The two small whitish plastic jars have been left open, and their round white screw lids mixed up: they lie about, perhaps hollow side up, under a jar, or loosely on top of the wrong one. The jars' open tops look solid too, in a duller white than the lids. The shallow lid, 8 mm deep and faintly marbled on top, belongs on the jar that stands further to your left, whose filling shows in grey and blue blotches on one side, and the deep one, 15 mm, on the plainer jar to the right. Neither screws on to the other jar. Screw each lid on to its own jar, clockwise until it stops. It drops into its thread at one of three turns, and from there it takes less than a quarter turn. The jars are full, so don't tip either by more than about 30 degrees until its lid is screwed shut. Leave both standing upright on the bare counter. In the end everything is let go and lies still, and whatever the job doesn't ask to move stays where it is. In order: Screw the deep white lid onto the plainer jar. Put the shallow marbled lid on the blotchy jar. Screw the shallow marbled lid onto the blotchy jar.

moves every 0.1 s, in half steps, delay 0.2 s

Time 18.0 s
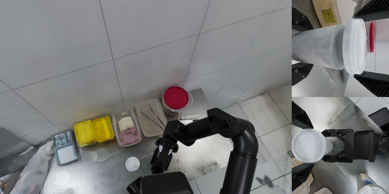C563 R534808314500600501407500538082e586674302 L536832318538535586592500460067e451771216

R499520497
R500520500
R500518500e511526504
R500514500e514526503
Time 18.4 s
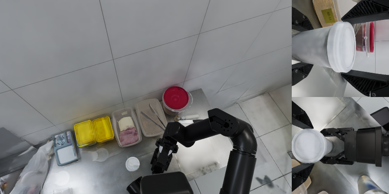C563 R533811313499600500408499539082e587679303 L536832318538535586592500460067e451771216

R501512498
R501506496500500500506
R501504498
R501504498
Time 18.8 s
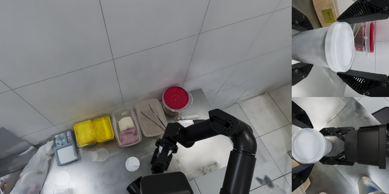C563 R533813314500600500408500538083e589682303 L536832318538535586592500460067e451772216

R501504498
R501504498
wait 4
R501504498500522500500
R501504498500542500500
R499504496499556502500
R499506496499564502500
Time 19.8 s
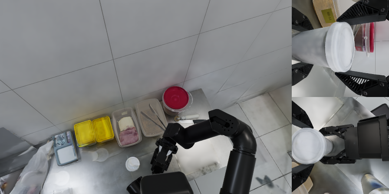C563 R534813314500600501418500557082e590686303 L536832318538535586591500460067e451772216

R499506496497566501500e528558499
R498506495497566501500e527568497
R494506494499568502500
R494506494499568502500
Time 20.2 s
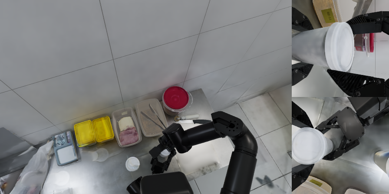C563 R535814314500600501450500587081e594694303 L536832318538535586591500460067e451772216

R494506494499568502500
R494508494497568501500
R491506495497568503500
R491506497499570504500
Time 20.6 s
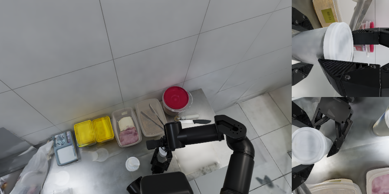C563 R535815313501600501498499600081e597710301 L536832318538535586591500460067e451772216

R492508497499570504500
R493508495497574503500
R496508499497578503500e528506487
R499510497497576501500e536502483
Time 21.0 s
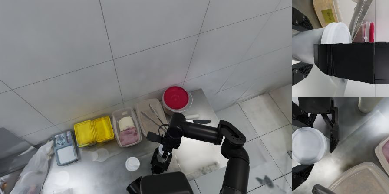C563 R534816313500600501552499585082e600724295 L536832319537535586592500460067e451772216

R505508498498570499500 L503500497
R503508497500568500500 L503500497
R503506497500568500500
R502504494500568500500
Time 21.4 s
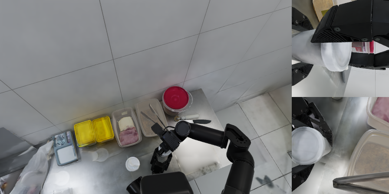C563 R534817312500600501588500547082e607727290 L536832319538535586592500460067e451771216

R501502496500568500500
R499502496497568501500
R499502496497568501500
R499502497500568500500
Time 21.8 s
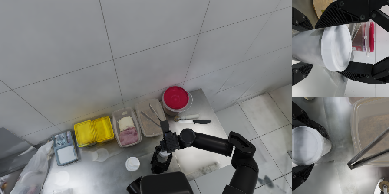C563 R534818312501600500600499504081e611733285 L536832318538535586591500460067e451771216

R497502497500568500500
R495502496499568502500e493520489
R493500495499568502500e487516495 L495500502
R495500496499566502500 L497502503
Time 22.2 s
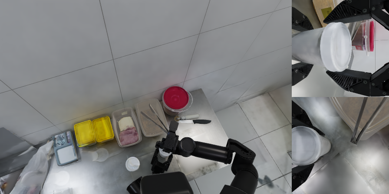C563 R534818313501600500588499453084e611739280 L537832318538534586591500459067e451771216

R493500495499558502500
R493502495499550502500
R494500498499528502500e484502509
R496500499500508500500e495490513
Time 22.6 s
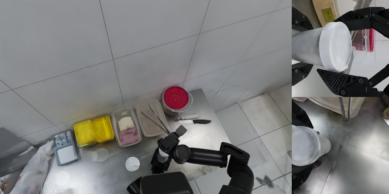C563 R534818312501600500561500420083e608743279 L537832318538534586591500459067e451771216

hold
hold
hold
hold
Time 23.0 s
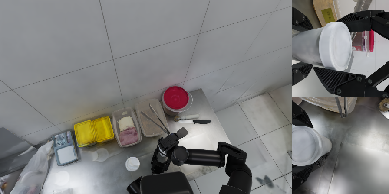C563 R533818312501600500557500418083e606743280 L536832318538534586591500460067e451772216

R500498500500500500521 L498500499500500500536
R500498500500500500521 L499500497500500500536
R499480502500500500516 L495490485500502500530
R499462502500500500507e506462530 L489480471500502500514e466494488
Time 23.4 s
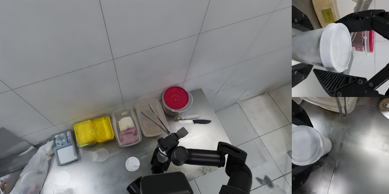C563 R533818312501600500558500418096e607741281 L536832319538534586592500460089e450771216

R508446503504486501500e523442531 L479462444501504503500e439484470
R523434508509472499500 L474444423502510505500
R539458497514452496500 L481434434508530513500
R550486486517436495500 L488432449512548521500
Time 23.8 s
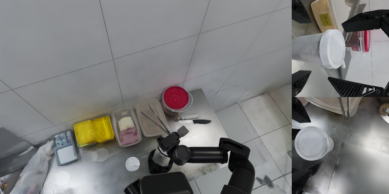C563 R535808311501600503570501428103e613733282 L532821309542533584589504454103e437767214

R549502470520430498500e580440465 L480430474514560526500
R539504467524430504500e579442451 L473432486513566528500e384442552
R527508454527432507500 L455444495506568530500e391432563
R514510448528434512500 L443454495500566530500
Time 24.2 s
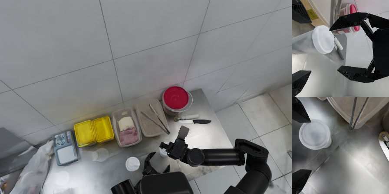C563 R542807306496598517594510468103e625724276 L530810302567536565563520425103e418759218

R496516439528434516500 L430460501498564535500
R483518445529436521500 L425470501492562540500
R466526439530440523500 L422474504493558544500
R453528445532444524500 L420478506494556547500
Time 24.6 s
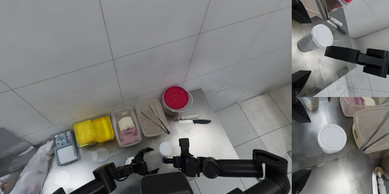C563 R538809296466587534592526528103e637719264 L517803297577560519507522403103e402744235

R433538443534446525500 L423482501497552552500
R419540452542450525500e481562489 L424486499500548555500e512484574
R403546455545456524500e460590501 L433488491505544557500e518490568
R395550467545464522500 L438492489512540557500
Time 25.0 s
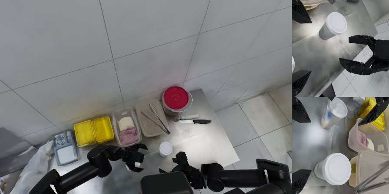C563 R524814289439569539571525566103e635725260 L501802295553584492467512406103e399738248

R387548477548472521500 L445494481519538555500
R389546484548476521500 L445498481525534555500
R418536486533484514500 L463500479518524538500
R451528495521492507500e450552487 L481500483509516522500
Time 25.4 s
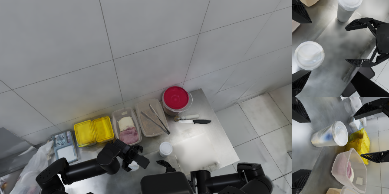C563 R501821285420541543550506587103e624742261 L486802293510599496441503420103e403736259

R477512500511496504500e477526486 L488500492502508511500
R493506502 L500500494e502492511
L501500496
hold
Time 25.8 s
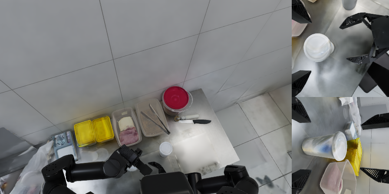C563 R495825285417534544546499589103e615751261 L484802291500600500435500424103e405735263

hold
L499500496
hold
hold
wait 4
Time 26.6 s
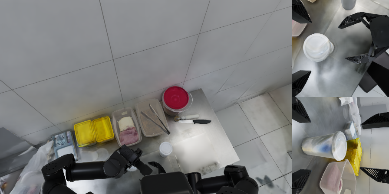C563 R495825285417534544546499589103e613752261 L484802291500600500435500424103e405734264

R481508510 L500510500
R461516520 L500518500
R433524534 L501538498
R417532543 L501554498
R434524536 L499546496e506504502
R460516524 L499530496e504500506
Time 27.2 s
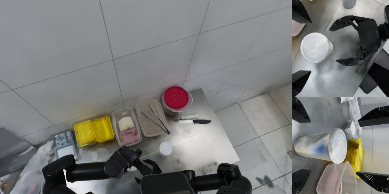C563 R481830292417534544546500589103e604757263 L484810291500600500435500424103e405735263

R484512509500500500460 L501512503
R495504502500500500460e497506490 L501504503
R502502501498502499460 L501500504
R504502501498502499469 L501500504
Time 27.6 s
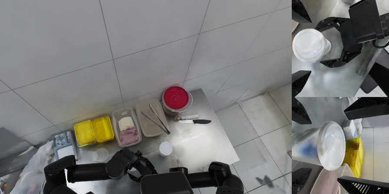C563 R477831294416533543546499589081e598759264 L484812290500600499435500424103e405736263

R504502499500500500482 L501500504
R504502499501500498482 L501500504
R502502501501500498483
hold
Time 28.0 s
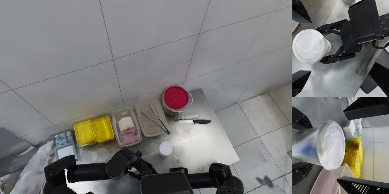C563 R477831294417534544546500589069e599760263 L483812290500600499435500424103e406736263

hold
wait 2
L500506500
L500510500
L499514497
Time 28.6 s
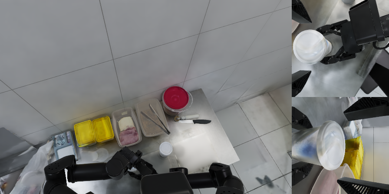C563 R477831294417534544546500589069e599759263 L484812291500600500435500424103e406736263

L499516496
L499510496499500502495
L499504496500500500495
L499502496498500499492
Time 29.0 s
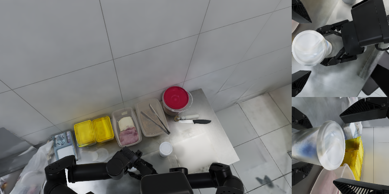C563 R477831294417534544546499589069e599759263 L484815292500600501435500424102e406736263

L498502495497500501492
L497502497499500502492
L499502497500500500492
L499500497500500500492
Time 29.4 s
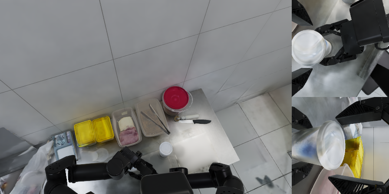C563 R477831294417534544546499589069e599759263 L484815291500600500434500424093e406736263

L499500497500500500492
L501500498500500500492
L500500500500500500492
L500500500500500500492
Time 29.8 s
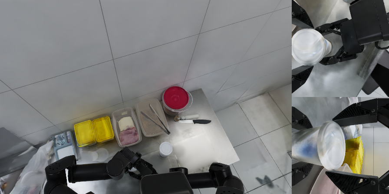C563 R477831294417534544546499589069e599759263 L483815291500600500435500424085e406736263

L500500500500500500495
L500500500500500500495
L502500501500500500506
hold
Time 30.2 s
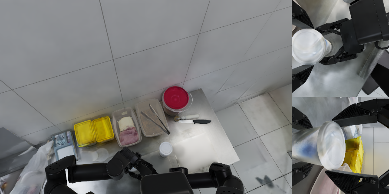C563 R477831294417534544546499589069e599759263 L483815291500600500435500424084e406736263

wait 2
L500502500
L500504500
L500506500
L500508500
L500508500
L500506500
L500504500
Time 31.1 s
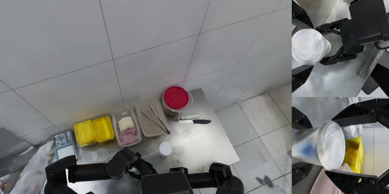C563 R477831294417534544546499589069e599759263 L484815291500600500435500424085e406736263

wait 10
L500504500500520500500
L500504500500540500500
L496502505502552501500
L493500508502562501500
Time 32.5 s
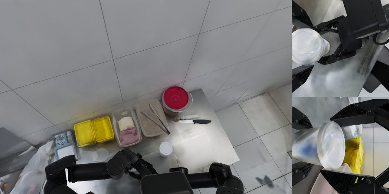C563 R477831294417534544546499589069e599759263 L484816290500600499424500435084e405735264

L495500509502564501500
L495500509502564501500
L497500509502564501500
L499500510502564501500e513492524
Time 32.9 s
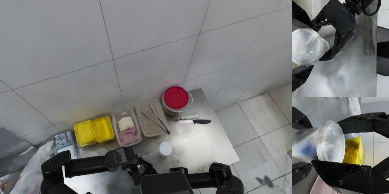C563 R477831294417534544546499589069e599759263 L484816290500600500402500478084e405730268

L499500510502564501500e519496526
L501500509501564498500
L503500510501566498500
L503498510502566501500
